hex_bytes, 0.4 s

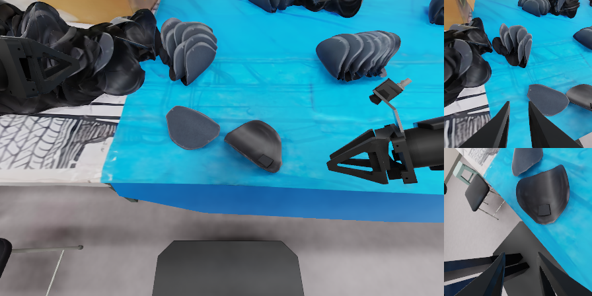R 200 309 153, -76 64 11, 55 54 63, 38. L -250 206 277, 37 52 77, 93 -14 -34, 22. Base. Camera 451, 0 86 50, 100 0 0

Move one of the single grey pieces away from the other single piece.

8008008008008008009E2800800800800800800C7D8F87F8805
